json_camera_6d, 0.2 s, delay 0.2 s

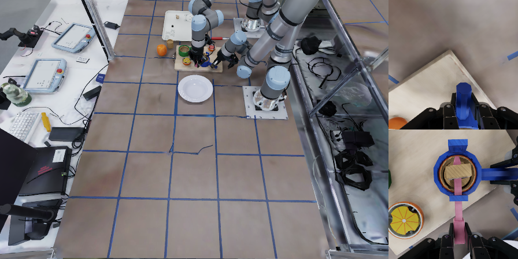R 20 -423 1293, 0 44 90, 81 53 -26, 16. L 130 -434 1334, -38 20 90, -58 70 -41, 21. Camera 1000, 3 -48 -88
{"right": {"position": [0.020, -0.423, 1.293], "rotation": [0.587, -0.724, 0.361, 0.809, 0.527, -0.259], "gripper": 0.016}, "left": {"position": [0.130, -0.434, 1.334], "rotation": [0.716, 0.682, 0.148, -0.585, 0.702, -0.406], "gripper": 0.021}}

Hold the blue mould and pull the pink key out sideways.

{"right": {"position": [0.006, -0.407, 1.284], "rotation": [0.588, -0.726, 0.358, 0.809, 0.528, -0.258], "gripper": 0.000}, "left": {"position": [0.129, -0.434, 1.334], "rotation": [0.716, 0.682, 0.149, -0.584, 0.702, -0.408], "gripper": 0.000}}
